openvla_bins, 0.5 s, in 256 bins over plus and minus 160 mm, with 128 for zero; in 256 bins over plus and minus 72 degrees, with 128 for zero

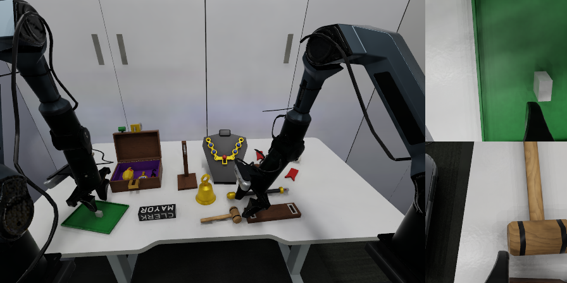R 91 192 603, -48 81 35, -20 -49 85, 67. L -345 184 595, 0 87 49, 20 -48 86, 37. Camera 505, 0 -88 -48

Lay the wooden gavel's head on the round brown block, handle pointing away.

128 127 128 128 128 128 168 129 128 129 129 128 129 96
